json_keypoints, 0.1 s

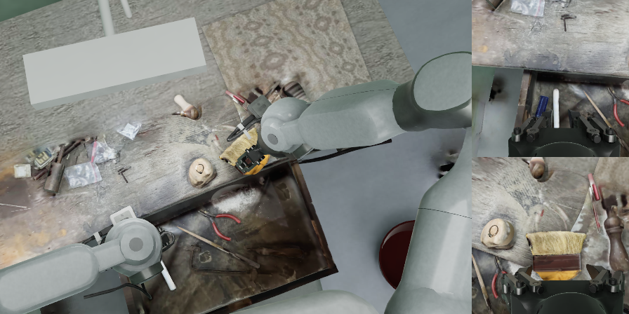R 443 -138 42, 12 15 -98, 48 -87 -7, 89. L 297 136 73, 16 5 -99, 26 -97 0, 27. Camera 118 -10 1330, 25 -6 -97, -24 -97 0
{"right": {"points": [429.5, -155.4, 159.4, 417.0, -90.2, 45.6, 469.6, -185.3, 37.5]}, "left": {"points": [277.9, 130.6, 191.5, 303.6, 113.4, 73.2, 291.4, 159.3, 73.4]}}

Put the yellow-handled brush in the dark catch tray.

{"right": {"points": [433.5, -152.2, 155.6, 420.5, -86.8, 41.8, 474.0, -181.9, 33.7]}, "left": {"points": [277.4, 130.4, 191.4, 303.1, 113.2, 73.0, 290.9, 159.4, 73.3]}}
